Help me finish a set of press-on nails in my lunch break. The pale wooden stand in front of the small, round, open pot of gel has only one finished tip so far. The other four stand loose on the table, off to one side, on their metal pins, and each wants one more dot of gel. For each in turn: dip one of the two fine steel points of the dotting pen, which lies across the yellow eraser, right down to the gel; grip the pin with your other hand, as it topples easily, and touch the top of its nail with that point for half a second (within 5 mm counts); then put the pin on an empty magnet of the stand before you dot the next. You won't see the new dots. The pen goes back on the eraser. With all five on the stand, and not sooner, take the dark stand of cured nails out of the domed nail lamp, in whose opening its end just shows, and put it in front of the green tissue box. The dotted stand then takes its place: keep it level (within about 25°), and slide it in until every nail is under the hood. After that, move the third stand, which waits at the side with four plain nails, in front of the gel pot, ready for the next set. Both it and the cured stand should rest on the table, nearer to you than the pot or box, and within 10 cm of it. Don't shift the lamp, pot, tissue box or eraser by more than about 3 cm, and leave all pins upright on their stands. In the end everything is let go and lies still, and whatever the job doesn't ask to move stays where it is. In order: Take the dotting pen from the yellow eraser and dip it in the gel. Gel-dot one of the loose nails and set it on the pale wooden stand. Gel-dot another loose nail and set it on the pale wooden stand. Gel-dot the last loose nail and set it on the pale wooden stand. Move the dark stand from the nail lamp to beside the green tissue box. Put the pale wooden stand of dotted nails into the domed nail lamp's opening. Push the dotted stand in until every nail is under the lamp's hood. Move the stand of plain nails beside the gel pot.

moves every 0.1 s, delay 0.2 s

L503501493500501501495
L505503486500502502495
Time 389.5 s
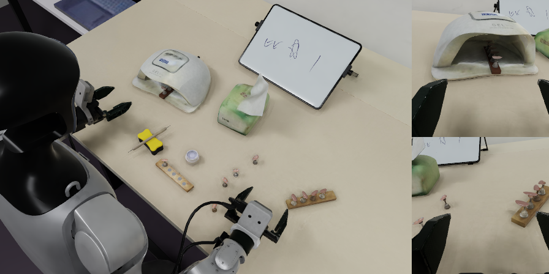C553 R527670338556510582581510443082e462657275 L438666412574508566567491426082e386656340

L512505472500504504484
L517506462500506506486
L521506451501507507476
L524507447501508508483
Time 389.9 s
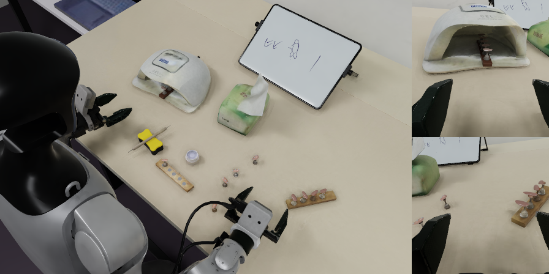C553 R527670338556510582581510443082e462657275 L440668406576511564565492425069e385656336

L524506448501508508478
L524504450501508507486
L518504461500506505487
L514504470500505504494
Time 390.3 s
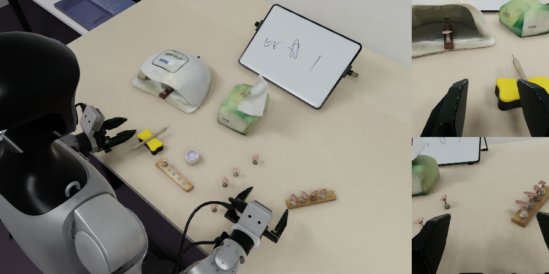C553 R527670338556510582581510443082e462657275 L446671389579518558559499419040e384653327

L509502483500503502500
L505500490
L502499496
L502500497
